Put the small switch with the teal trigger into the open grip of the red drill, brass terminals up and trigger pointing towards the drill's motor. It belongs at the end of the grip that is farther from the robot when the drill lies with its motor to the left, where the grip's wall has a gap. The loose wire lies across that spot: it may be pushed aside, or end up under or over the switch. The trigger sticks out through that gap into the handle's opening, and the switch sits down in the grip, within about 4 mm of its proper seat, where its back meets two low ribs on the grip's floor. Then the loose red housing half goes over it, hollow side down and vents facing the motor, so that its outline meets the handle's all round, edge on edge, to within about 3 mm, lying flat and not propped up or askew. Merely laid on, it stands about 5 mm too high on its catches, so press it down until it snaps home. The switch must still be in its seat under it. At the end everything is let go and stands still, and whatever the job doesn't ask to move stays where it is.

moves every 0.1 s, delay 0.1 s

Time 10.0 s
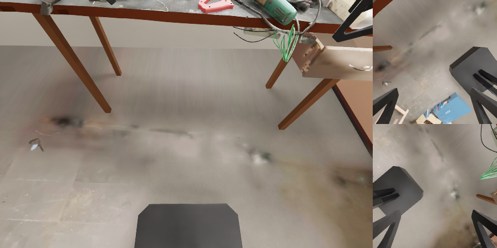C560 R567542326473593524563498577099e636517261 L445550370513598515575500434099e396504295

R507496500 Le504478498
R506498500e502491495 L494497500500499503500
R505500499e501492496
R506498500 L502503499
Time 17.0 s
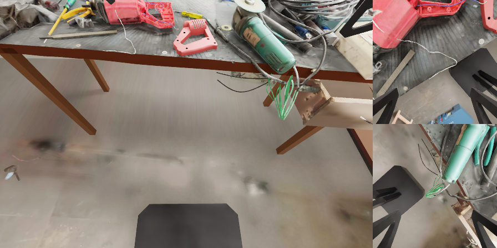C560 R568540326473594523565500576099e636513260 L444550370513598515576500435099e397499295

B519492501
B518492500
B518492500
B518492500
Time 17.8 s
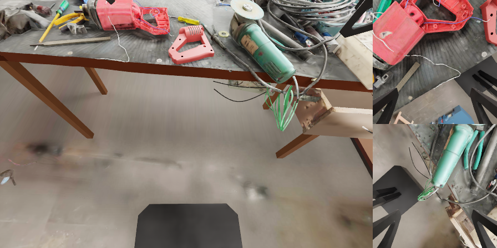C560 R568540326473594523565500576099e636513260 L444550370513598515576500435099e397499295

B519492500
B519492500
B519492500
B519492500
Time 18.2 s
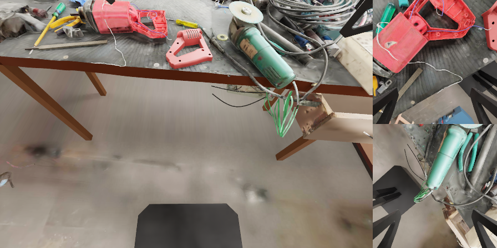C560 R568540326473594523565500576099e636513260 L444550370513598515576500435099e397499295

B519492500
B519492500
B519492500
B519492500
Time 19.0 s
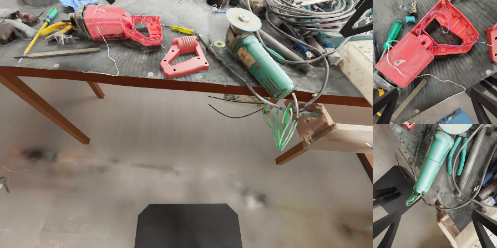C560 R568540326473594523565500576099e636513260 L444550370513598515576500435099e397499295

B519493500
B519492500
B519492500
B519492500
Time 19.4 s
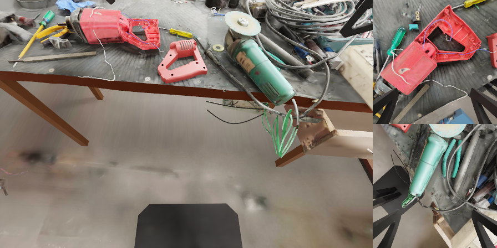C560 R568540326473594523565500576099e636513260 L444550370513598515576500435099e397499295

B519492500
B519492500
B519492500
B519492500
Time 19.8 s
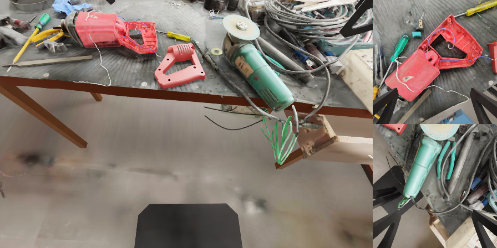C560 R568540326473594523565500576099e636513260 L444550370513598515576500435099e397499295

B519492500
B518492500
B518492500
B519492500
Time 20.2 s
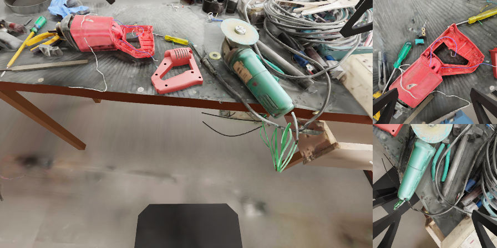C560 R568540326473594523565500576099e636513260 L444550370513598515576500435099e397499295

B519492500
B519492501
B519492500
B519493500
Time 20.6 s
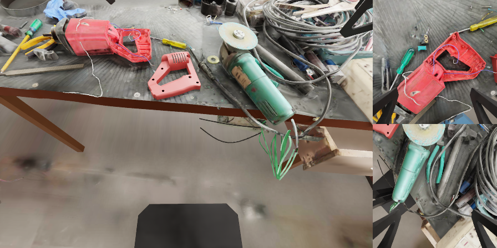C560 R568540326473594523565500576099e636513260 L444550370513598515576500435099e397499295

B519493500
B514494500
B509496500
B505497500
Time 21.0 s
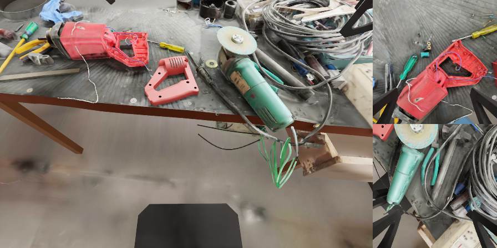C560 R568540326473594523565500576099e636513260 L444550370513598515576500435099e397499295

hold
hold
hold
L501502503500500501460
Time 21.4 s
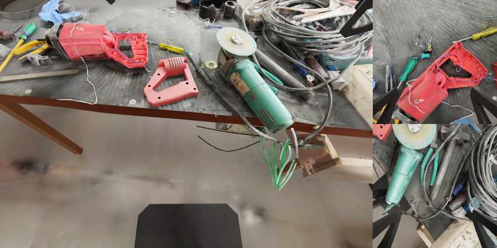C560 R568540326473594523565500576099e636513260 L444550370513598515576500435099e397499295

L502506506499500502460
L502514512496500504460
L506521518494500506471e534493522
L508529522492499507487e545496527
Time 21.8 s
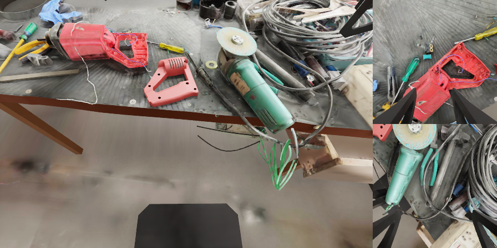C560 R568540326473594523565500576099e636513260 L445552373511599512575500434044e402499298

L502528523492498509500
L500518521495497505500
L498523514495497504500
L497524510496498503500e527506512
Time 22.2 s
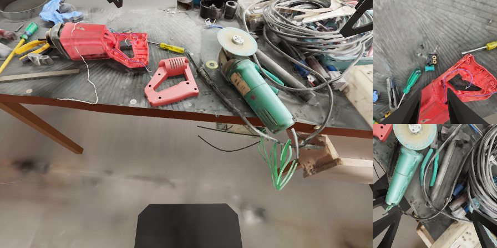C560 R568540326473594523565500576099e636513260 L449560380502600504574501433035e417499307

L498521509497497503500e526504510
L496513506498498505500
L499510503
L496514501
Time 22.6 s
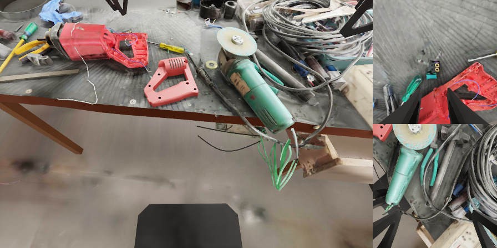C560 R568540326473594523565500576099e636513260 L449565383500600501576501434035e425501310

L497516499
L498515499e508501503
L499513500e508500503
L497509501500500503500
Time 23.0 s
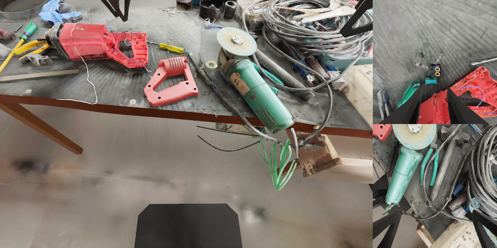C560 R568540326473594523565500576099e636513260 L448571382501600499576499435035e425502310

L500505502
L499505500
L499504500
L499503499
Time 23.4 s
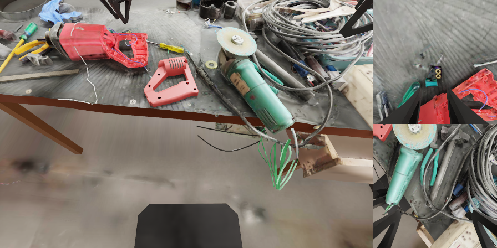C560 R568540326473594523565500576099e636513260 L449571383501600500576500435035e426503311

L499503500
L499503500
L499503500
L500503500
L500503499
L501503499
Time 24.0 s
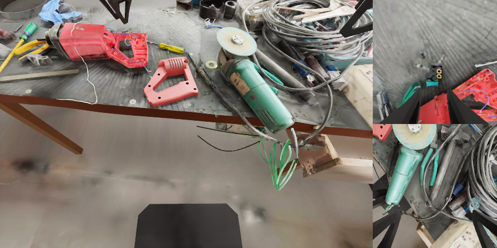C560 R568540326473594523565500576099e636513260 L448572383500600500576500435035e426503311

hold
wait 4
L500502500
L500505500
L500508500499501500500
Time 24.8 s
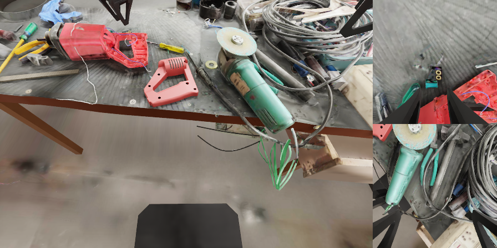C560 R568540326473594523565500576099e636513260 L449573383500600500576500435035e427503311

L499506500
L498505501
L498504501
L498506501
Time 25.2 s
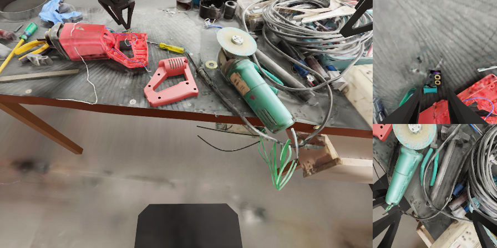C560 R568540326473594523565500576099e636513260 L449576383500600499575499434035e428505312

L499507500
L499507500
L499506500
L498506501
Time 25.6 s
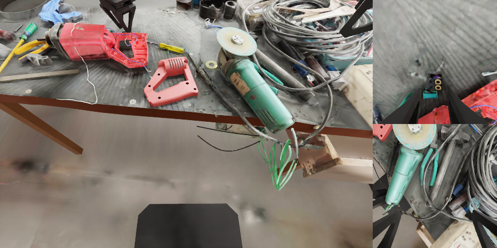C560 R568540326473594523565500576099e636513260 L449579383500600499575499434035e428507312

L498504501
L499504501
L499505501
L499506500
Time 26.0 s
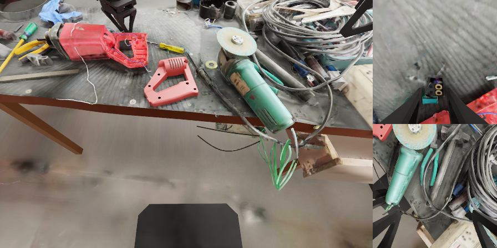C560 R568540326473594523565500576099e636513260 L449581383500600499575499434035e428508312

L498505500
L498501500
L499499501
L499498501
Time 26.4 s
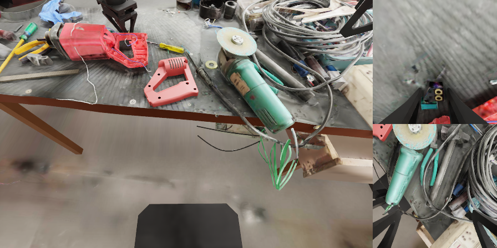C560 R568540326473594523565500576099e636513260 L449583382500600499575499434035e428509312

L499498501
L499498501
L499498501
L499498501
L499498501
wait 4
L500499500500500500492
L500499500500500500492
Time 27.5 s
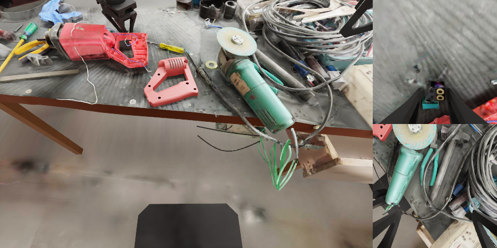C560 R568540326473594523565500576099e636513260 L448583383500600499576499435033e429509312

L500499500500500500485
L500499500500500500485
L500499500500500500485
L500499500500500500492
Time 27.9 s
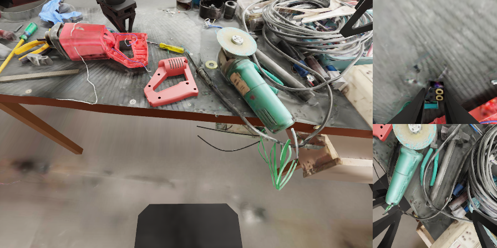C560 R568540326473594523565500576099e636513260 L448583383500600499576499435025e429509312

L500499500500500500492
L500499500500500500492
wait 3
L501494500
L501489500
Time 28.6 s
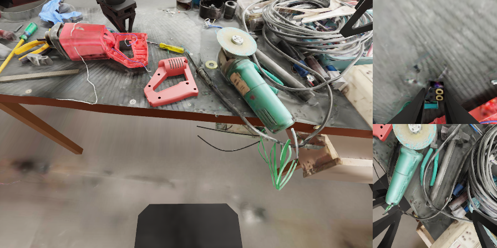C560 R568540326473594523565500576099e636513260 L448583383500600499576499435025e429509312

L501482500
L501476501
L502471500
L504469499
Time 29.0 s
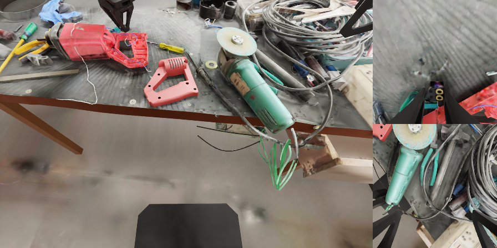C560 R568540326473594523565500576099e636513260 L448577383498600499575501434025e429506312

L506472498500504498490
L506476497501505498490
L510486492501511497490
L513493487500518498490
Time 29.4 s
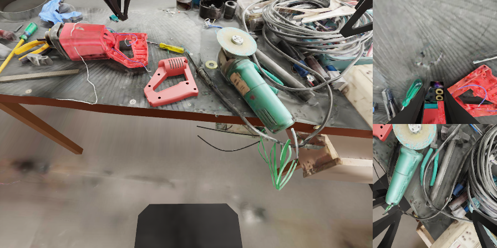C560 R568540326473594523565500576099e636513260 L449569382497600500571502430025e428501311

L513497485500518499490
L514497485501518499490
L513496484501520499490
L511496485501520499490
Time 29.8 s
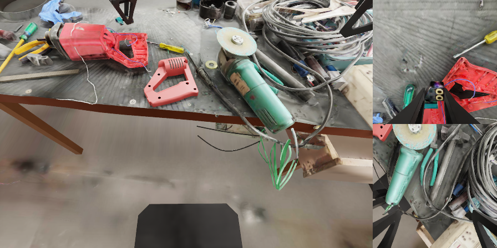C560 R568540326473594523565500576099e636513260 L455569377498600501550502413025e426499310

L511497485501519500490
L512497485500518500490
L513496485500518499490
L512496486501517499490
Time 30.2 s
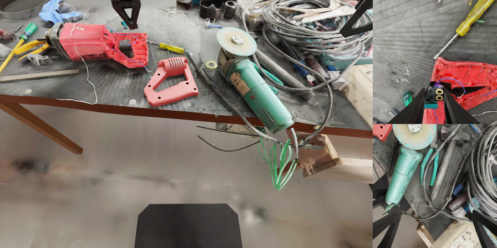C560 R568540326473594523565500576099e636513260 L459570372497600502524502403025e425498309

L509495490501511499490
L508495492501508498490
L506497493501507498490
L505497494500505498490
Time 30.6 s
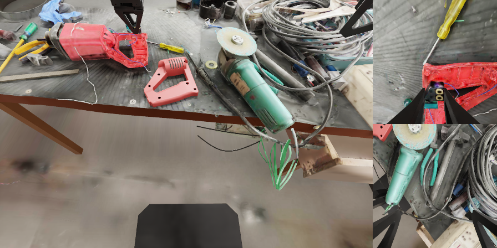C560 R568540326473594523565500576099e636513260 L462570368496600503509503400025e425497309

L504499495500503498490
L504501495
L505503493
L504504494
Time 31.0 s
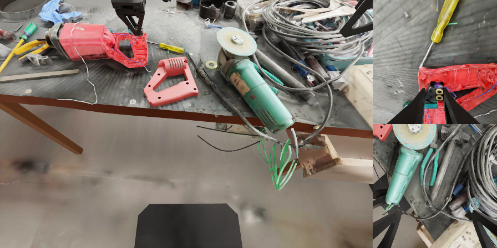C560 R568540326473594523565500576099e636513260 L463571367497600504505504400025e424497309

L504504494
L503504495
L501502495
L501500497
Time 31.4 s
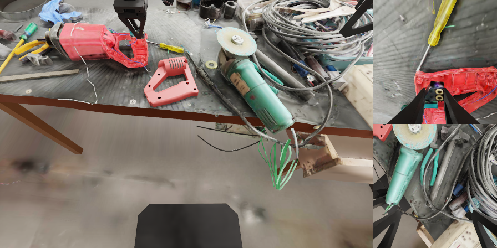C560 R568540326473594523565500576099e636513260 L464572366497600504505504400025e424498309

L501499497
L501499497
L501499497
L500500498
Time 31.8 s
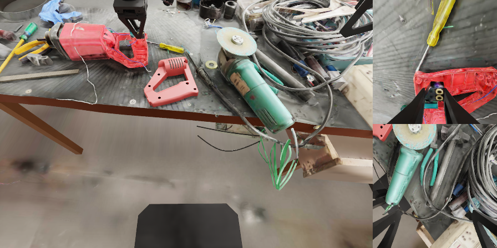C560 R568540326473594523565500576099e636513260 L464572366498600504505504400025e423498309

hold
hold
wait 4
L499501500
L499504499500499500490
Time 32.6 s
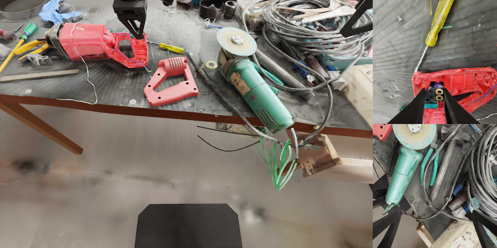C560 R568540326473594523565500576099e636513260 L464573366498600503505503400025e423498309

L499505499
L499506499500499500490
L499505500
L500504499
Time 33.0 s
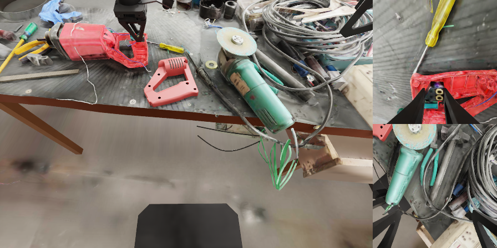C560 R568540326473594523565500576099e636513260 L463575365498600504506504400025e422499309

L500502500
hold
hold
hold
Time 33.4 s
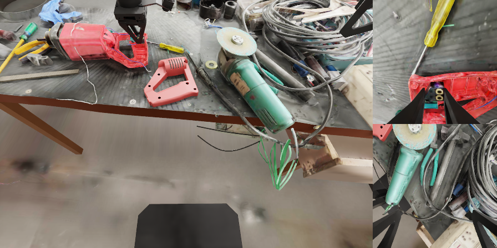C560 R568540326473594523565500576099e636513260 L463576365499600504507504400025e422500309

hold
L499498500
L499498500501500499490
L497497500
L495497499
L495498500
L496498501
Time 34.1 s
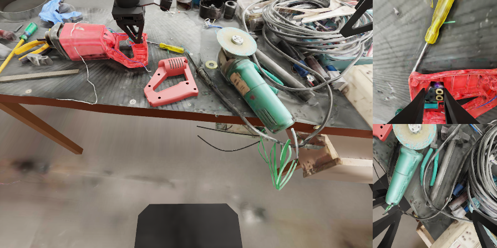C560 R568540326473594523565500576099e636513260 L462576365499600504507504400025e421500308

L497497500
L498497501
L498497501
L499497501
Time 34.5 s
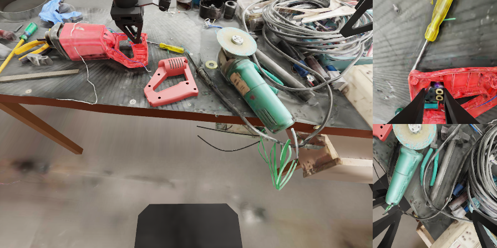C560 R568540326473594523565500576099e636513260 L461576365499600504507504400025e420500308

L499497501
L499497501
L499497501
L499498501
hold
L500500500
L501501501
L502502501
L503501501
L504501501
L505502501
L503502501
L502502501
L502502501
L502502501
L502503501
L502504501
L502504501
L502503501
L502502502
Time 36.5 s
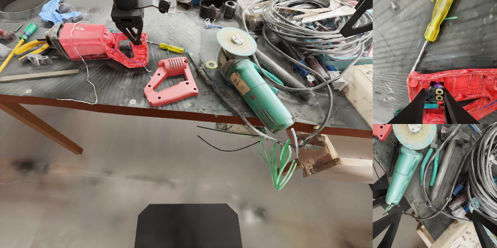C560 R568540326473594523565500576099e636513260 L461577365500600504507504400025e420501308

L502501501
L502500501
L502500500
L502501500
L502501500
L502501500
L502500500
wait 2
